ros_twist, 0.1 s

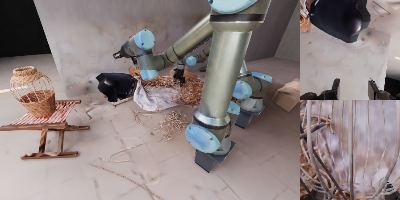R 620 -264 97, 1 4 -100, 98 -18 0, 84. L 582 383 490, 93 -11 -36, 3 98 -22, 42. Camera -160 794 670, 65 -57 -50, -66 -75 0

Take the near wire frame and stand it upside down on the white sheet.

right_twist: {linear: {x: 0.001, y: -0.005, z: 0.022}, angular: {x: 0.00, y: 0.00, z: 0.00}}
right_gripper: {position: 0.045}
left_twist: {linear: {x: 0.000, y: 0.000, z: 0.000}, angular: {x: 0.00, y: 0.00, z: 0.00}}
left_gripper: {position: 0.042}
